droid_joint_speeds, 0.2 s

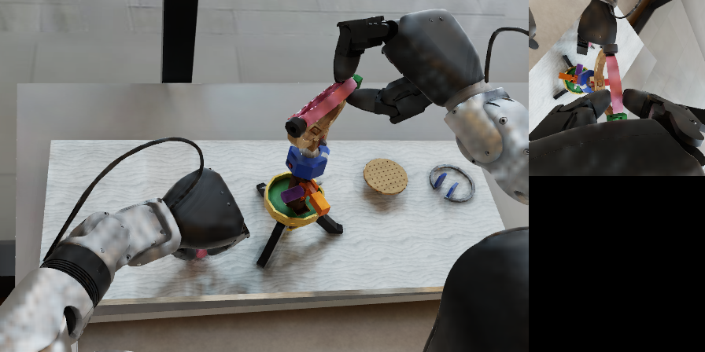R joints -85 -54 63 -21 22 43 -15, 343 11 316, 20 59 -78, 63 53 56, 11, tips -18 90 121, -16 109 113, -53 60 56. L joints -40 65 -58 5 45 -26 15, 306 145 74, 27 4 -96, 25 -97 3, 11, tips 1 73 125, 0 91 128, 42 40 58. Camera -135 202 780, 61 -16 -78, -8 -99 14

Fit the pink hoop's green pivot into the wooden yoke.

[0.00, 0.00, 0.00, 0.00, 0.00, 0.00, 0.00, 1.00, 0.000, 0.000, 0.000, 0.000, 0.000, 0.000, 0.000, 0.000, 0.000, 0.00, -0.04, -0.02, 0.04, 0.03, 0.01, 0.03, 1.00, 0.000, 0.000, 0.000, 0.000, 0.000, 0.000, 0.000, 0.000, 0.000]
